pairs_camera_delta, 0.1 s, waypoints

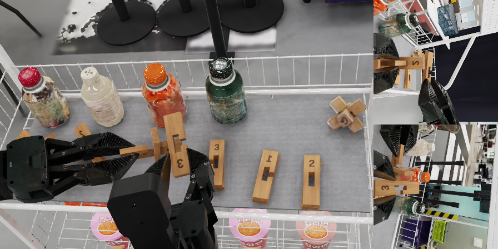R -11 46 666, 0 -57 82, 95 -25 -17, 24. L -84 42 726, 98 -15 12, 19 86 -48, 8. Camera 733, -19 -58 -79

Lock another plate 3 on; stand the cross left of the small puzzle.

R: position x=-18 y=-7 z=-9 rotation rx=+2.4 ry=-1.3 rz=-3.1 grip=-24 | L: position x=+2 y=+3 z=+3 rotation rx=-0.9 ry=+0.4 rz=-0.2 grip=-8
